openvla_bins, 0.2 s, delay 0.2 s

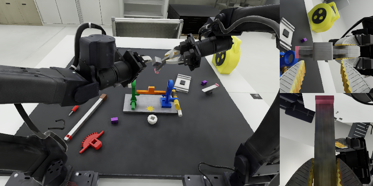R 100 -121 514, -96 24 15, 15 87 -47, 20. L 18 -97 486, 66 -33 67, 50 -47 -73, 36. Camera 522, 4 -76 -65

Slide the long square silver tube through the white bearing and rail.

136 119 127 144 131 122 0 121 126 131 125 115 137 102
